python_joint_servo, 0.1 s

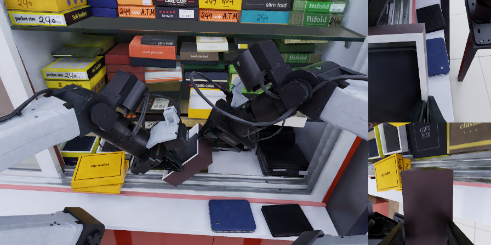R joints 42 57 64 -54 -13 46, 180 -19 231, 34 60 -73, 12 -79 -60, 38. L joints -27 48 47 -54 38 53, 137 42 182, 12 -76 -64, -99 -2 -15, 4. Camera -228 -1 538, 83 7 -55, 10 -99 2
right.servo_j([0.725, 1.001, 1.111, -0.948, -0.226, 0.811])
right.gripper.move(0.038)
left.servo_j([-0.475, 0.838, 0.819, -0.940, 0.666, 0.925])
left.gripper.move(0.004)

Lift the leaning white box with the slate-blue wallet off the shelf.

right.servo_j([0.729, 1.004, 1.108, -0.952, -0.239, 0.814])
right.gripper.move(0.037)
left.servo_j([-0.477, 0.827, 0.812, -0.913, 0.679, 0.923])
left.gripper.move(0.002)
